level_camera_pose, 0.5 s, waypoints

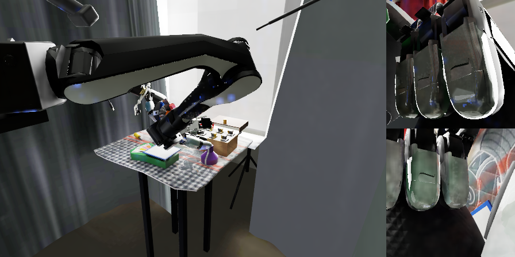R 47 340 733, 42 90 11, 18 4 -98, 37, tips 52 104 66, 58 46 74, 21 78 1, 33 77 -15, 45 76 -30. L -157 345 995, 48 55 -68, 71 21 67, 15, tips 30 -100 66, 31 -62 74, 12 -85 1, 27 -83 -11, 43 -81 -24. Camera 416, 0 37 93, 100 0 0
R512585433542590511518504402037t500500500i500500500m500500500r500500500l500500500 L461586499548555432571521567015t500500500i500500500m500500500r500500500l500500500

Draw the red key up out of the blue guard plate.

R502576446478589541503543410035t500499500i500501500 L461586499549555432570521568000
